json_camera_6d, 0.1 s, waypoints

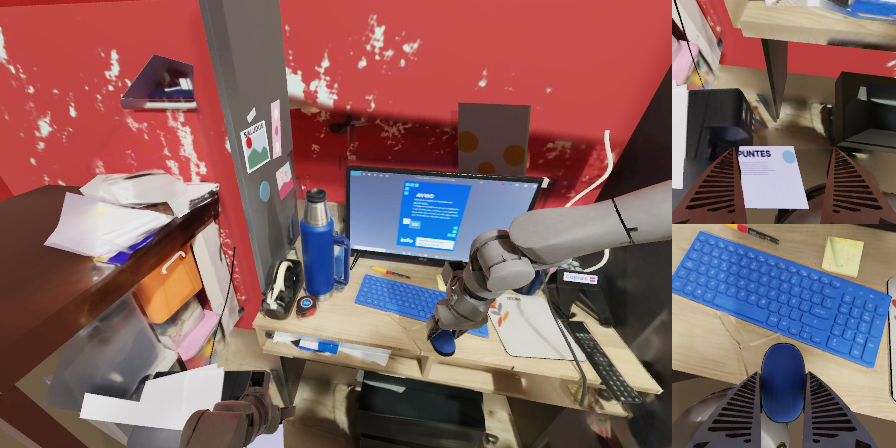R 271 283 695, 0 68 74, 100 -3 2, 58. L -184 530 775, 2 50 87, 100 1 -3, 119. Base. Camera 657, -1 -85 -53
{"right": {"position": [0.271, 0.283, 0.695], "rotation": [-0.033, -0.737, 0.675, 0.999, -0.025, 0.021], "gripper": 0.058}, "left": {"position": [-0.184, 0.530, 0.775], "rotation": [0.026, -0.868, 0.496, 0.999, 0.013, -0.031], "gripper": 0.119}, "base": [0.000, 0.000, 0.000]}

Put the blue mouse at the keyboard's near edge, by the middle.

{"right": {"position": [0.267, 0.285, 0.695], "rotation": [-0.023, -0.737, 0.675, 1.000, -0.018, 0.015], "gripper": 0.017}, "left": {"position": [-0.184, 0.531, 0.775], "rotation": [0.026, -0.867, 0.497, 0.999, 0.013, -0.031], "gripper": 0.119}, "base": [0.000, 0.000, 0.000]}
